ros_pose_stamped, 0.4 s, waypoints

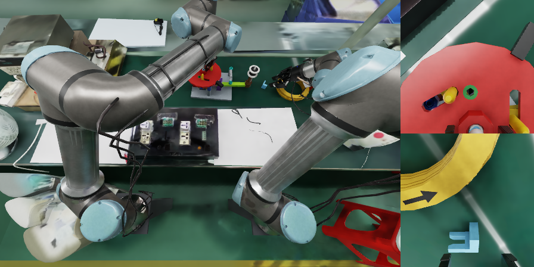R 680 -410 68, 30 54 -79, -88 48 0, 50. L 685 -13 171, -1 1 -100, 67 74 0, 44. Camera 76 1 753, 38 0 -93, 1 -100 0
right_pose: {position: {x: 0.6801, y: -0.4102, z: 0.0676}, orientation: {x: -0.484, y: 0.812, z: 0.165, w: 0.280}}
right_gripper: {position: 0.0501}
left_pose: {position: {x: 0.6850, y: -0.0126, z: 0.1708}, orientation: {x: -0.362, y: -0.932, z: -0.003, w: 0.007}}
left_gripper: {position: 0.0438}

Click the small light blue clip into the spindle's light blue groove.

right_pose: {position: {x: 0.6801, y: -0.4102, z: 0.0677}, orientation: {x: -0.485, y: 0.812, z: 0.166, w: 0.280}}
right_gripper: {position: 0.0505}
left_pose: {position: {x: 0.6852, y: -0.0133, z: 0.2051}, orientation: {x: -0.362, y: -0.932, z: -0.003, w: 0.006}}
left_gripper: {position: 0.0444}
